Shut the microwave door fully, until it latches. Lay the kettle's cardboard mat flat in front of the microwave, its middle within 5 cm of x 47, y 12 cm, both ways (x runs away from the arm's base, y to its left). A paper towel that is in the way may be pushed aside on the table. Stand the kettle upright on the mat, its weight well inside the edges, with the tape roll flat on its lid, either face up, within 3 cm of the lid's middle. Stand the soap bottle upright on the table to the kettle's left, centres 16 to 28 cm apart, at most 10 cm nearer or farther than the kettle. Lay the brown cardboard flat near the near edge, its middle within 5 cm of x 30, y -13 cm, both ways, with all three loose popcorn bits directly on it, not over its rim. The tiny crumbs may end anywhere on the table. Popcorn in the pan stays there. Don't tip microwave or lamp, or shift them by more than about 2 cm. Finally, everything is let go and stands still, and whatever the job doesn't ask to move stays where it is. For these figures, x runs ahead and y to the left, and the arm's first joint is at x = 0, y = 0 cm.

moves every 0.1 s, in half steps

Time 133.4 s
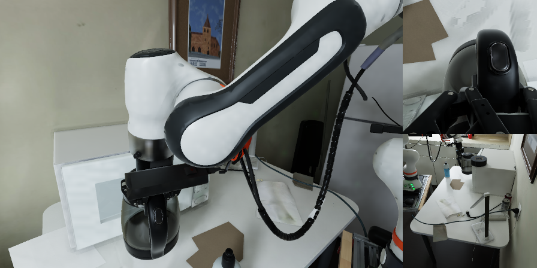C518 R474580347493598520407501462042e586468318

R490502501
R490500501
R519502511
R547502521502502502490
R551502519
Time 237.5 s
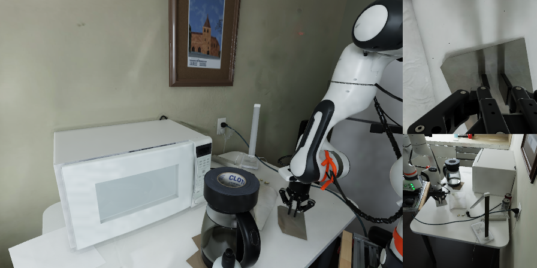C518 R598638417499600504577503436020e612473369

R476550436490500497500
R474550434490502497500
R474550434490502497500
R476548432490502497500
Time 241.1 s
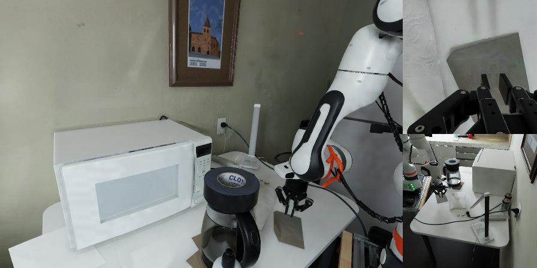C518 R590629408499600502575503434020e611467357

R481440573499528510500
R479468571497524510500
R473490580495526512500
R470504588493528512500
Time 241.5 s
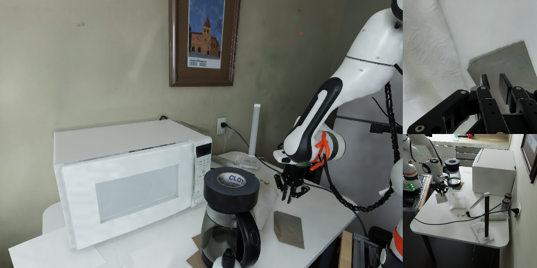C518 R589621418495600503564505424020e613465352

R468512586493526512500
R466518594493530514500
R464524600491536513500
R465524584491532511500
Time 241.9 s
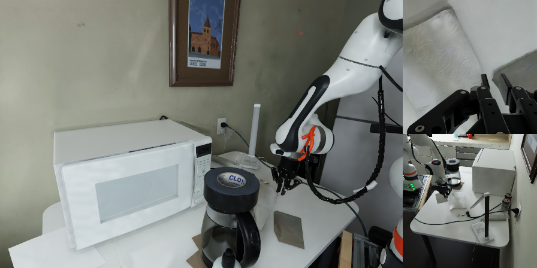C518 R588620429491600502552506415020e613467357

R464524590491532513500
R466524596491536513500
R470524586493532514500
R472524592493532514505
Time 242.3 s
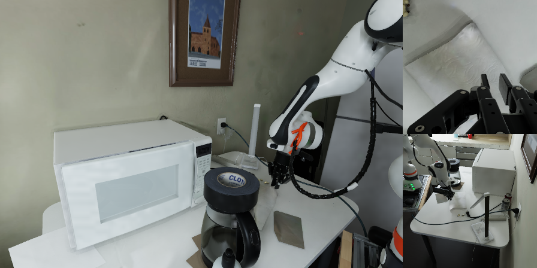C518 R586620441487599501537506407021e613470364

R476526599493534516505
R476524589493532514500
R480524597493532514500
R481526601493534514500
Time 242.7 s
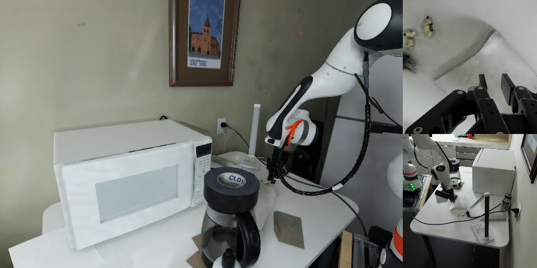C518 R586620452483598502522506403025e613474371

R482526597493532514500
R483528601493534516500
R485528601493532516500
R486528597493532514500
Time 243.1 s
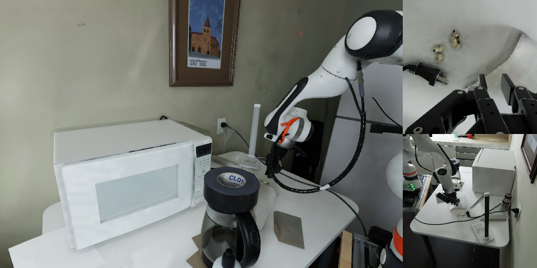C518 R587620465478598503505504400025e614478377

R485528577493522512500
R484530567495520510500
R482528559495518510500
R482528555495518510500
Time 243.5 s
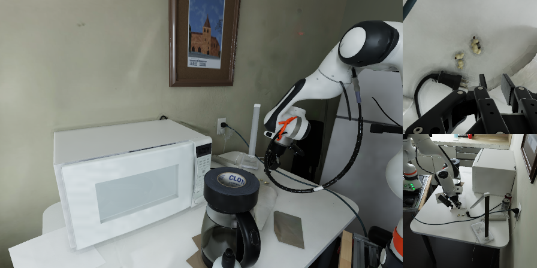C518 R588621473476597503495502400025e614482381

R483526551495514510500
R481526545497512510500
R481526539497510510500
R482526535497510508500
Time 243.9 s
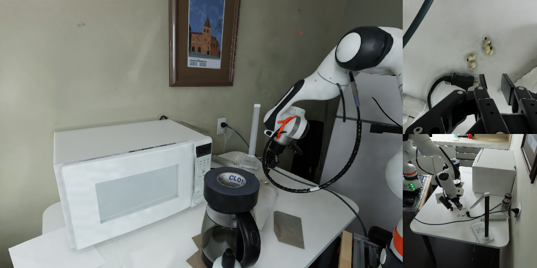C518 R588621478474597504490501401025e614484383

R482526533497510508500
R480526533497510508500
R480526529497508508500
R478526525497506508500
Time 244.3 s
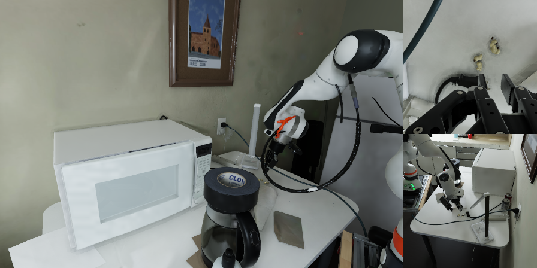C518 R589621481474596505486501401025e615485385

R479526519498504506500
R479524515498502506500
R479524513498502506500
R479524513498502506500
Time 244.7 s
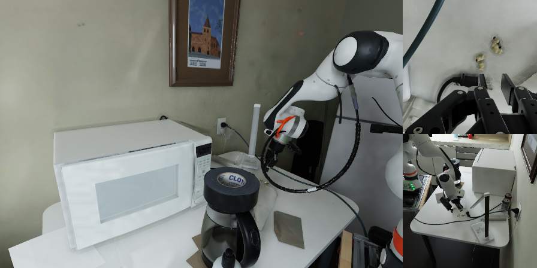C518 R589621481473596504485500401025e615486386

R479524511500502506500
R481524511
R484518507
R488510507
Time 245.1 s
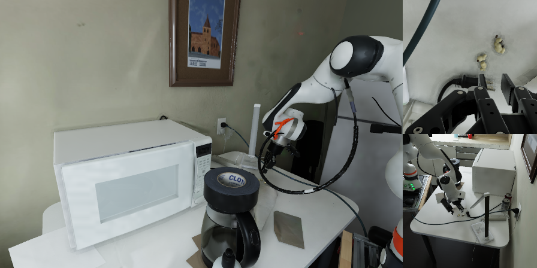C518 R587624482471596503484498401025e614488387

R492500505
R498496504
R500494500
R502496498
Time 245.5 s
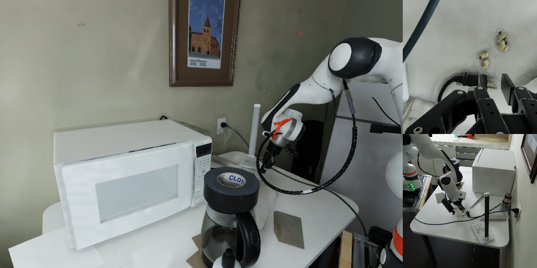C518 R586624483471596504485499401025e614489388

R502496498
R502496496
R502496496
R502498494
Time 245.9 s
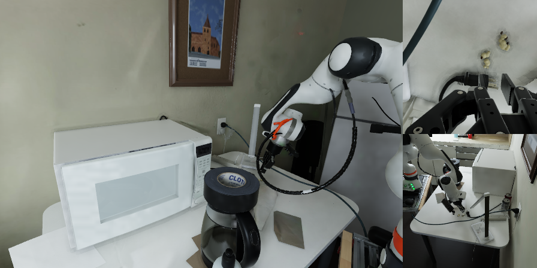C518 R586624483471596504485500401025e614489388

R502498494
R502498494
R503498492
R503498492
R502498494
R500496496
R500496498
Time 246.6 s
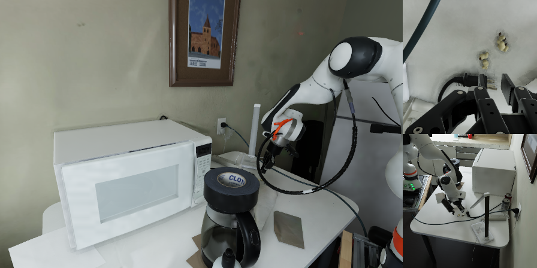C518 R586624483471596504485500401025e614489388

R500496498
hold
hold
hold
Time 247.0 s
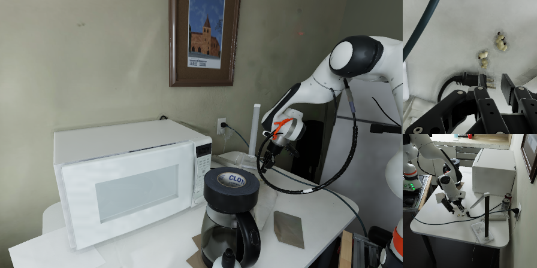C518 R586624482471596504485500401025e614489388

hold
R494520504498498500500
R488540507498496500500
R483558509
R479574513
R483572519
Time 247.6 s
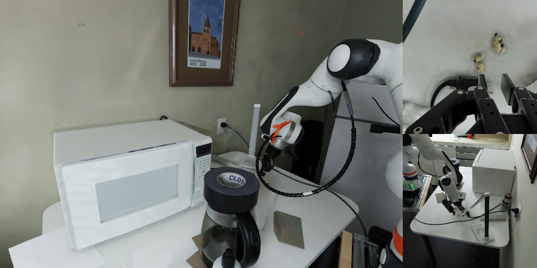C518 R584629481471596503486499401025e613491389

R484562523
R486548527
R488536527
R488532527
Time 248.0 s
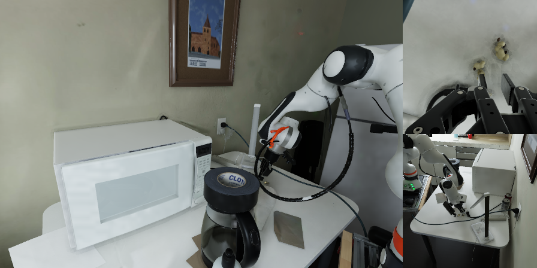C518 R583634481471596503486499401025e613494392

R488530525
R490526523
R492524524
R492520524
